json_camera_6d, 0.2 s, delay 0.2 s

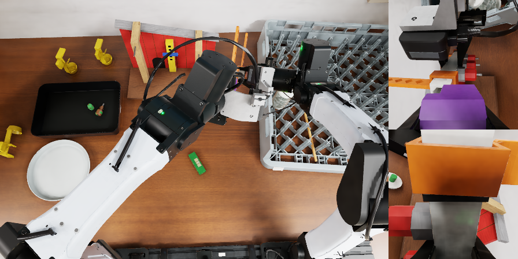R 114 -147 693, -91 -21 36, 10 -95 -29, 24. L 73 -92 578, 44 -37 82, -7 90 44, 41. Camera 792, 0 -36 -93
{"right": {"position": [0.114, -0.147, 0.693], "rotation": [-0.405, 0.230, -0.885, 0.103, -0.950, -0.294], "gripper": 0.024}, "left": {"position": [0.073, -0.092, 0.578], "rotation": [0.896, 0.245, -0.369, -0.065, 0.897, 0.437], "gripper": 0.041}}

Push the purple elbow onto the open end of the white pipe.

{"right": {"position": [0.114, -0.147, 0.693], "rotation": [-0.405, 0.230, -0.885, 0.102, -0.951, -0.293], "gripper": 0.012}, "left": {"position": [0.075, -0.106, 0.569], "rotation": [0.892, 0.259, -0.370, -0.056, 0.876, 0.478], "gripper": 0.030}}
